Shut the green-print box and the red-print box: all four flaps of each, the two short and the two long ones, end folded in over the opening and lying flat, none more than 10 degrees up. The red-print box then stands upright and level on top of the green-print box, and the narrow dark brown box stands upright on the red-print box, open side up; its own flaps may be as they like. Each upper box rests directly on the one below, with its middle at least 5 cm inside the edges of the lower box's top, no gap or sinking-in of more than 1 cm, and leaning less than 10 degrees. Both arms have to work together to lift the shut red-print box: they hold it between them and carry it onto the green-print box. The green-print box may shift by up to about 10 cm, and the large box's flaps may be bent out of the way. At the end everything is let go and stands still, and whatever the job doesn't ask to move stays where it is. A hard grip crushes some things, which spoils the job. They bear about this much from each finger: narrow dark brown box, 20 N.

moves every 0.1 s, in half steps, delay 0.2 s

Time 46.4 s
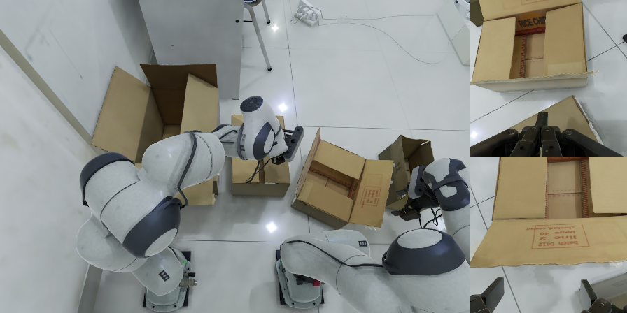C562 R660741328470595513547502588088e596626251 L560726368546589496456519412001e456620289

R524492506506494500500 L544520507
R519488509506496500500 L539518509
R515486511 L533516511
R513484511 L531514512
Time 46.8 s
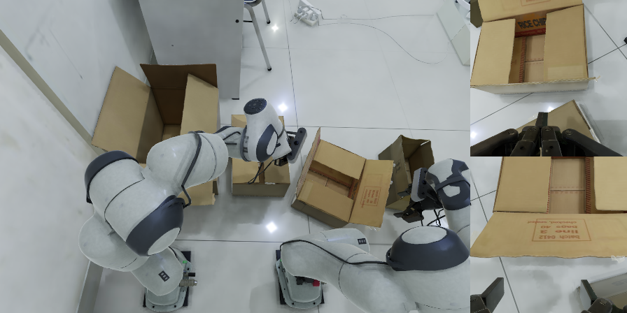C562 R662743327470594513544502590088e598626253 L562727367546589496456519412001e457620290

R511484511 L531512512
R511484511 L531512512
R509486509 L529514510
R508492505 L521512508
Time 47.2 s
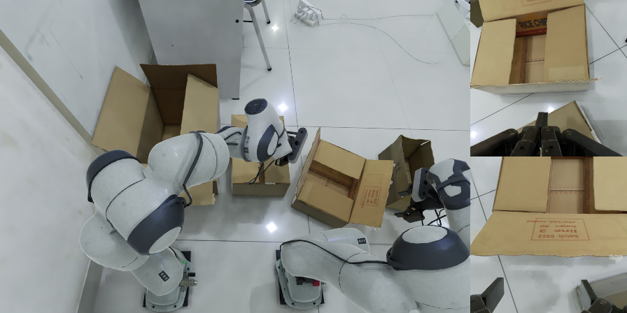C562 R663742328470594514543501590088e598626253 L563727368546589496457519412001e458620291

R502496502 L512508505
hold
R496500500 L496494500
R496500498 L492492497
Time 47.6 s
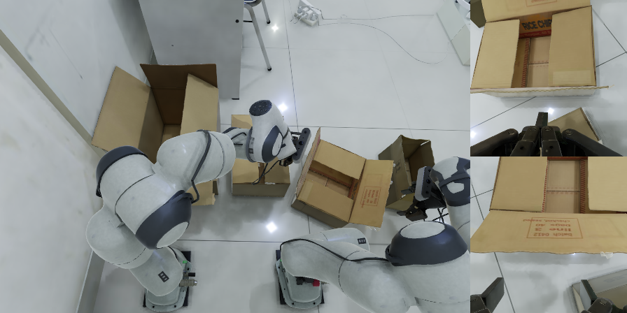C562 R664741329470594515543499590088e598626255 L567730369546589496458518411001e461621294

L492492497
L490494497
L490494495
L492494495
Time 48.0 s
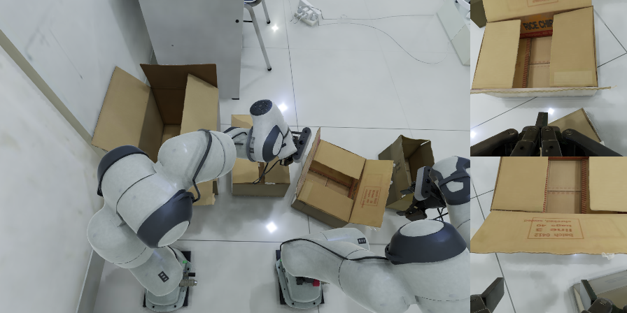C562 R664741329470594514543500590088e598626255 L568729369546588497458518411001e461622294

L492494493
L493498491
L493500491
L493504491
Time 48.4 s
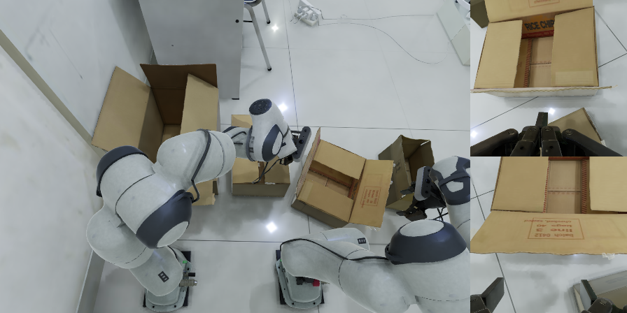C562 R664741329469594514543500590088e598626255 L567728370547588497459519411001e461621294

L494504494
L496502496
hold
hold
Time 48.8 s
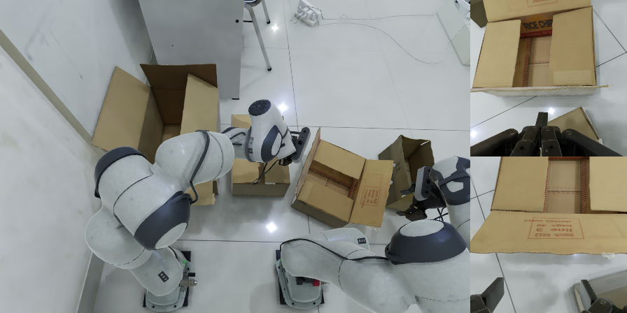C562 R664741328469594514543500590088e598626255 L567729369547588497459519411001e460621293

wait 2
R488526505 L518524499
R477552510 L534550499
R475554512 L536552499
R471572518 L550572506502502500500
R468582522500502498500 L559584510
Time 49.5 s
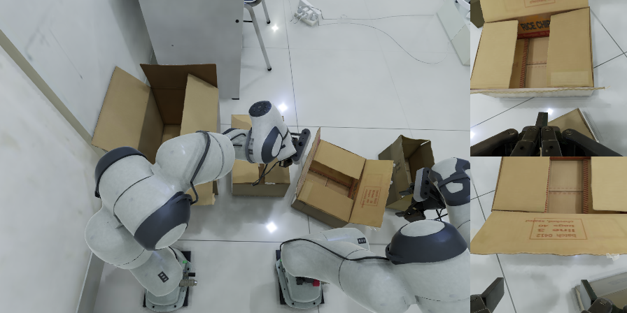C562 R663743328469594515543500590088e598626255 L567730367546589496458518411001e461621293

R477570518 L555570514
R470526520 L570540501
R466480524 L583510488
R464448525498504494500 L592488477
